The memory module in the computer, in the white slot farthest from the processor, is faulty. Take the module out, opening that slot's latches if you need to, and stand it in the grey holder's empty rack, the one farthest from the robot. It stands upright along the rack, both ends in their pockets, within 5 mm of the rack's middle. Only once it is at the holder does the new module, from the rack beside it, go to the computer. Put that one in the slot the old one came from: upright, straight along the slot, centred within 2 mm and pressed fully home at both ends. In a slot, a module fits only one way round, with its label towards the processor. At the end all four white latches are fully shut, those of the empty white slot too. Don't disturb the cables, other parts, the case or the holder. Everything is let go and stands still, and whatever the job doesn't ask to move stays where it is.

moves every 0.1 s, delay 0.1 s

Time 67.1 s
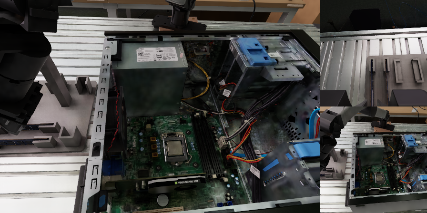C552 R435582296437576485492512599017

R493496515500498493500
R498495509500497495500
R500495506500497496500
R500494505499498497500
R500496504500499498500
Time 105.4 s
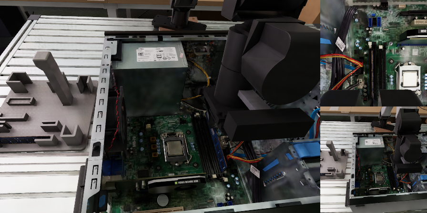C552 R530584301506596473401503488001

R502502499
R501502499
hold
hold
hold
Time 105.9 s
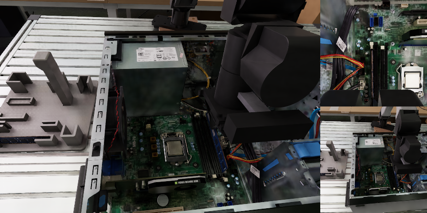C552 R530585301508596473401505488001

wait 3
R499501499
R499502499
R499504499
R499506499
R500507500
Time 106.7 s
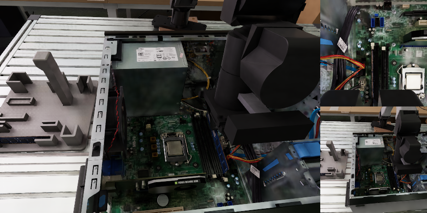C552 R531585300509596473401505487001

R500508501
R500508502
R499508501
R499507501
R500505501
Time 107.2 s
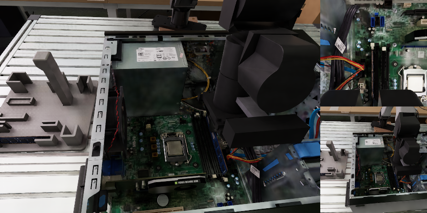C552 R531587301509596473401505487001

R500503501
R500503501
R499503501
R499503501
R500503501
R500502501
hold
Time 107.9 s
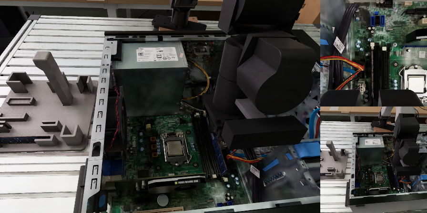C552 R531588301509596473401505487001

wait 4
R499507505503500501499
R499513509505500501499
R498518513507500501499
R497522515508500501499
R497524517510500501499
R498522517510500501499
R498523519511500501499
R498525520512500501499
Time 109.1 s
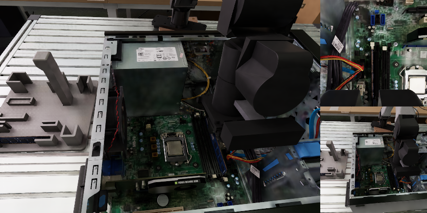C552 R531589301509596473401505487001

R497528522513500501499
R497530524513500501499
R497532525514500502499
R497532525514500502499
R497527524514500501499
R497524523513500501499
R497524523513500502499
R497524523513500502499
R497524523513500501499
R497524523513500501499
R497524523513500501499
R498518517509500502499
R498511512506500502499
R498505506502500502499
R498499500499501502499
R498499500499501501514
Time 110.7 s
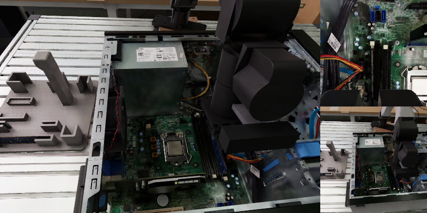C552 R531591301509596474401505487002

R498499500499501501507
R498499500499501501506
R498500501
hold
R498499500
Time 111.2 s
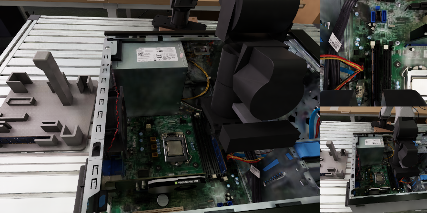C552 R531591301509596473401505487008

R498493500
R498487500498501501500
R498479499496501501500
R498471499494501501500
R498464499492501501500
R498456499490501500500
R498453494489501500500
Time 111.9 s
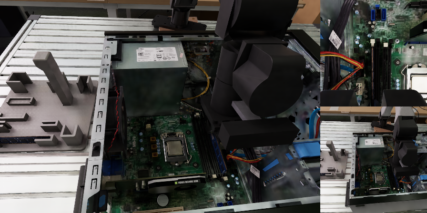C552 R530589303508596473401505487008

R499453491488501500500
R499460490490501500500
R499466490491501500500
R500469480490501500492
R502469470489501500492
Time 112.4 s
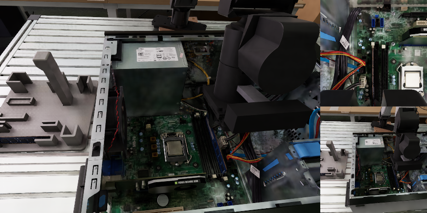C552 R530584302509594468401504487004

R503470460487501500500
R503473453485501499500
R503473448482501499500
R503475443479501499500
R504476440477501499500
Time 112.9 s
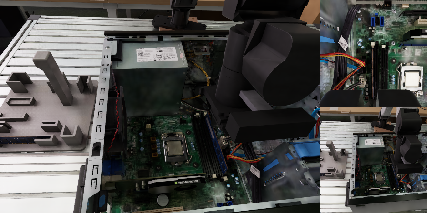C552 R530584301508596475401505487000

R504477437475501499500
R504476435473501499500
R503476434473501499500
R503479434472501498500
R504482434472501498500
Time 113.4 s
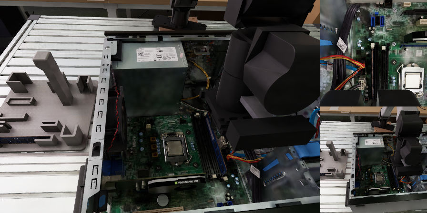C552 R530584301508597478401505487000

R504485434472501498500
R504485434472501499500
R504484436473501499500
R503483442475501499500
R503483442475501499500
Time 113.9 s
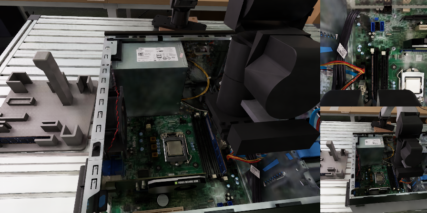C552 R531585298508596475401505487000

R503482443475501499500
R503482443475501499500
R503482443475501499500
R503482443475501499500
R503482443475501498500
R502486458481501499500
R501490471486501500500
R501491472487501500500
R499493482491501500500
R499495490494501501500
R499497496497501501500
R499498501499501501500
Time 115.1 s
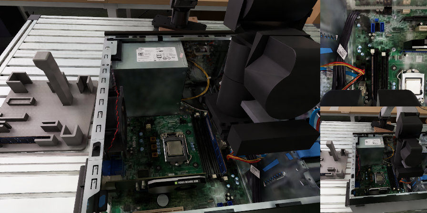C552 R531585298508596474401505487000

R498498500499501501514
R498498500499501501512
R498498500499501501510
R498494499
R498492497
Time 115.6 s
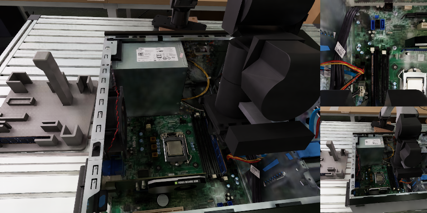C552 R531587299508596475401505487012

R499492498
R499492498
R499487498497501500500
R499482499495500500500
R500477499493500499500
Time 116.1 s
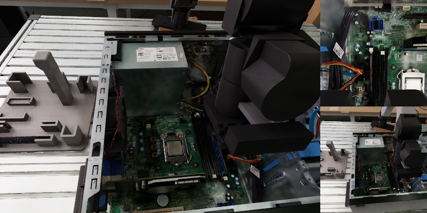C552 R530586299507596474401504487012

R500472499491500499500
R500474498492500499500
R501479497493500499500
R501487497495500499500
R501492500
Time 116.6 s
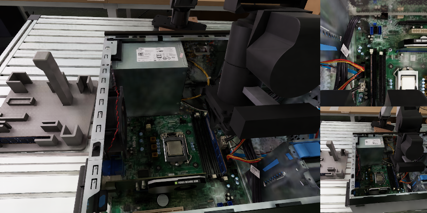C552 R530581298507595468401503487012

R501492501
R501491500
R501491500
R501492499
R500496500
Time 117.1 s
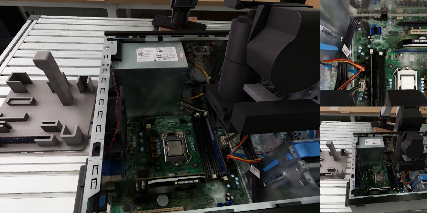C552 R530580298507594466401503487012

hold
R500502501
R500502501
hold
hold
R501502501
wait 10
R501498490497500500488
R503495480494500499488
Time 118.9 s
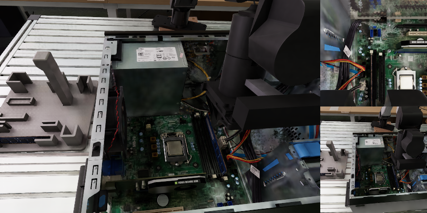C552 R530579298508594466401503487000

R504494471491500499500
R504494465490500499500
R504499467492500499500
R503504472494500499500
R502508477496500500500
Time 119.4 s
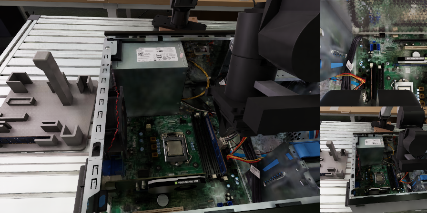C552 R531576290508590457401503487000

R502508481496500500500
R502506481496500500500
R502504483496500500500
R502506485497500500500
R502509487
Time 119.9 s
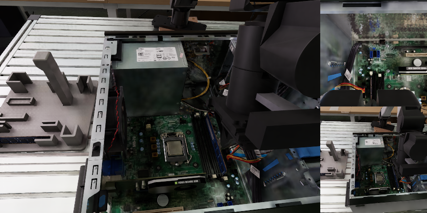C552 R531578287508589456401503487000

R502511488
R502510489
R502507490
R502505491
R502504491
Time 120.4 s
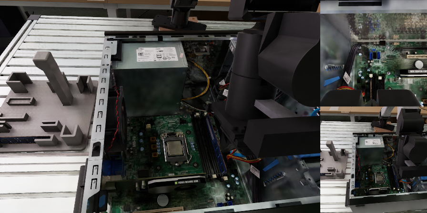C552 R531580286508589456401503487000

R501504492
R502504492
R501504493
R501503495
R501501497
R501499499
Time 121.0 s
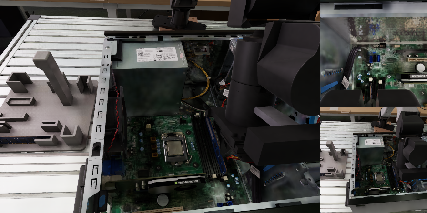C552 R531581284508589455401503487000

R501498499
hold
hold
hold
R499501502
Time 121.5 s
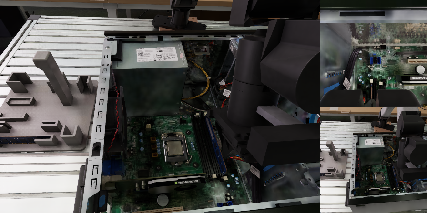C552 R532581283508588454401503487000

R500501502
R500501502
R500501502
R500501502
R500501502
R500501502
R500501502
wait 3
R500504501
R500507502
R500509501
R500511501
R501509498
R501510497
R501507496
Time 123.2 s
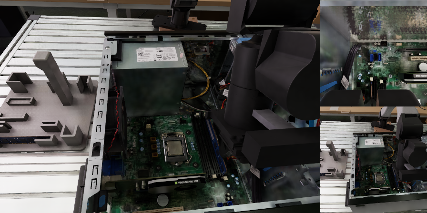C552 R532583284508589456401503487000

R501505496
R500505496
R500505496
R501505496
R500505496
R500505496
R500505496
R500510501500500500500
R500516505503500500500
R499520509505500500500
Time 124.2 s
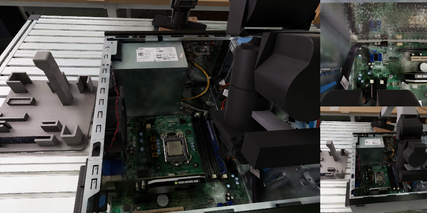C552 R532584284508589455401503487000

R499525514508500500500
R498530517510500501500
R498533520512500501500
R497536522513500501500
R498536522513500501500
R498538524514500501500
R497540526515500501500
R497543528516500501500
R497545529517500501500
R497546531518500502500
R497546531518500502500
R497546531518500502500
R497546530518500501500
R497546531518500501500
R497546531518500501500
R497546531518500501500
R497546531518500502500
R497546530518500502500
R497534523513500501500
R498522515508500500500
R499511508503500500500
R499500500499500500500
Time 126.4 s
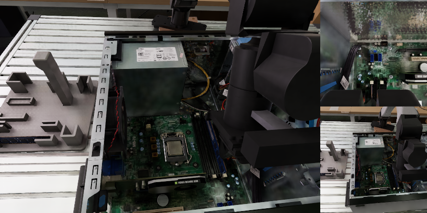C552 R532584284508589455401503487000

R498490500
R498480500
R498465505
R498452508
R497443520
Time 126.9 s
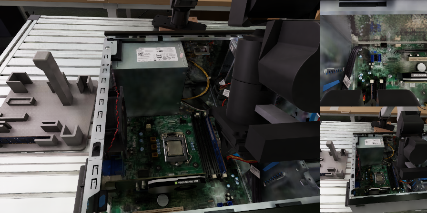C552 R532579284508589454401503487000

R496434531
R494425539
R495435529497500500500
R495436530496500500500
R492441535497500500537
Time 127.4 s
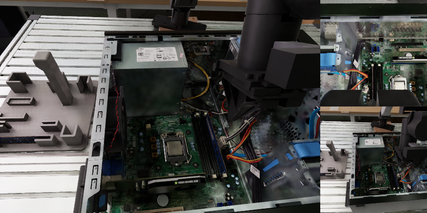C552 R531561293508589454401503487000

R488442546499500500537
R484441554499500500529
R483445561499500500508
R482459553
R485472542
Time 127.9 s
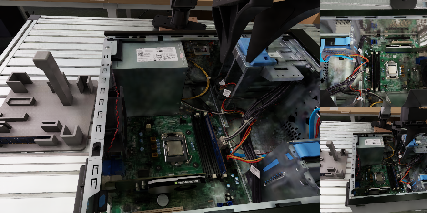C552 R528544308508588452401503487038

R489483530
R493489524503498500500
R493489521
R493486519
R493483519
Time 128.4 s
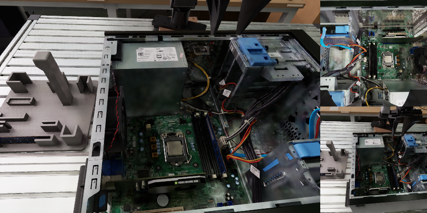C552 R526540316508589455401503488038

R494482518
R494482519
R494484517
R495487515
R496489512
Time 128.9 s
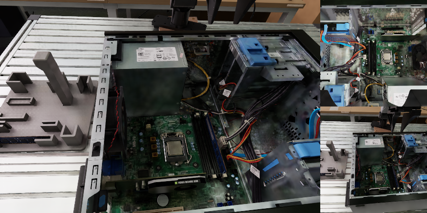C552 R524537319508589455401503487038

R497490511
R496490510
R496490510
R497490508
R498493506
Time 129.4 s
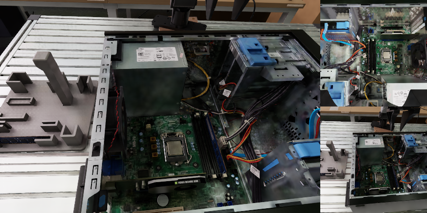C552 R523535321508588454401503487038

R500498502
hold
R500502499
R500502499
R500502499
R500502498
R500502498
R500502498
R500502498
R500502498
R500502498
R500502499
R500502499
R500501499
R500502499
R500501499
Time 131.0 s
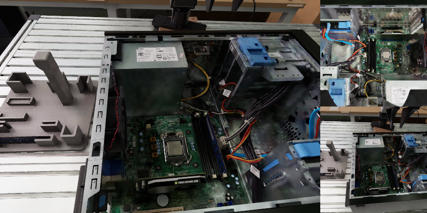C552 R524535322509588454401503486038

hold
hold
hold
hold
hold
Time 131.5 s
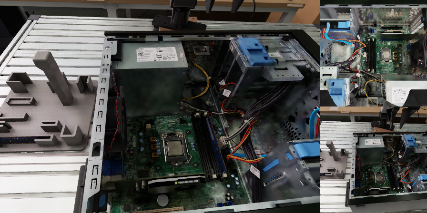C552 R524535322509588454401503486038

hold
hold
hold
hold
hold
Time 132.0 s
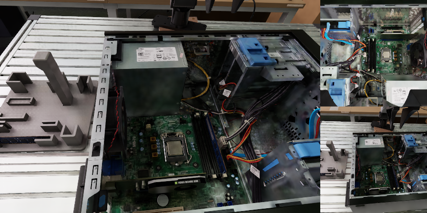C552 R524535322509588454401503486038

hold
hold
hold
hold
hold
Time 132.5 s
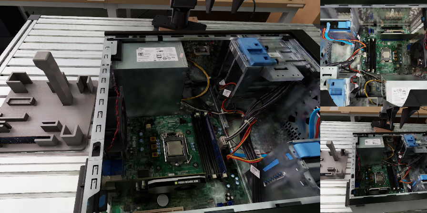C552 R524535322509588454401503486038

done
